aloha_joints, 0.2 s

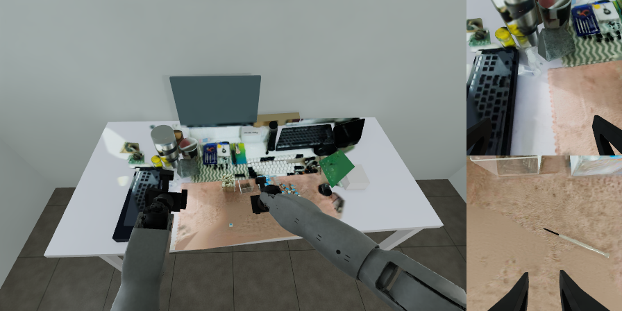R joints -30 -19 59 65 -76 -41 -37, 614 -50 71, 33 8 -94, 15 -99 -3, 27. L joints -6 8 1 -98 0 41 0, 593 294 218, 77 10 -63, 0 -99 -15, 89. Torso joints -100. Base. Camera 158 61 943, 64 0 -77, 0 -100 0
[-0.105, 0.142, 0.012, -1.707, -0.005, 0.719, -0.007, 0.99, -0.530, -0.336, 1.022, 1.128, -1.330, -0.716, -0.645, 0.30, -0.100, 0.000, 0.000, 0.000]

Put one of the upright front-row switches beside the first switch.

[-0.105, 0.142, 0.012, -1.707, -0.005, 0.719, -0.007, 0.99, -0.586, -0.399, 1.081, 1.093, -1.316, -0.733, -0.533, 0.32, -0.100, 0.000, 0.000, 0.000]
